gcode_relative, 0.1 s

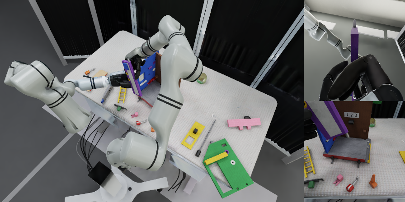R 296 65 297, -79 -14 -59, 16 89 -43, 58, tips -19 88 121, -33 136 136, -29 87 77, -41 86 60, -60 81 54. L 290 65 257, -13 -83 55, 98 -20 -8, 25, tips 16 95 111, 41 115 137, 36 84 80, 48 85 63, 64 81 53. Camera -136 -338 976, 46 31 -83, 57 -82 0

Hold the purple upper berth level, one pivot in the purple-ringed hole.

T1 G91 G1 X0.0 Y0.0 Z0.0 A0.0 B0.0 C0.0 S12.2
T2 G91 G1 X-0.4 Y0.0 Z-0.2 A0.1 B0.0 C0.5 S0.0
T2 M100 (thumb) -1.9 2.1 -4.9
T2 M100 (index) -1.3 -7.1 -3.1
